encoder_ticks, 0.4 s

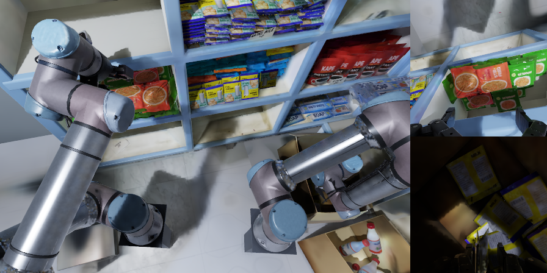R joints 20 -39 134 -192 -88 -33, 280 -600 129, 7 -11 -99, 59 80 -4, 39. L joints 73 -126 113 -103 -81 -15, 376 315 753, 48 1 -88, -1 100 1, 88. Camera -155 -2 1346, 48 3 -87, 5 -100 0
2278,1609,3575,-140,1046,1677,39,2876,610,3330,871,1125,1877,88

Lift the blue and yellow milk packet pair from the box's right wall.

2278,1611,3576,-145,1046,1675,0,2876,610,3330,871,1125,1877,88
